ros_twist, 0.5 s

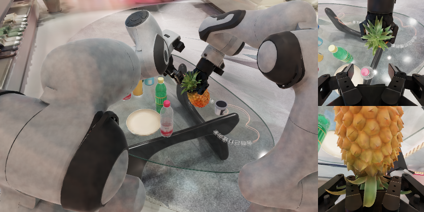R 506 -67 256, -36 54 -76, -84 -54 2, 0. L 448 19 377, 38 -34 -86, -74 -67 -6, 66. Camera -264 88 879, 74 -1 -68, -4 -100 -2

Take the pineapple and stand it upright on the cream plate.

right_twist: {linear: {x: 0.002, y: 0.004, z: 0.017}, angular: {x: 0.08, y: 0.01, z: 0.26}}
right_gripper: {position: 0.000}
left_twist: {linear: {x: 0.033, y: -0.054, z: -0.001}, angular: {x: -0.09, y: -0.05, z: 0.14}}
left_gripper: {position: 0.067}
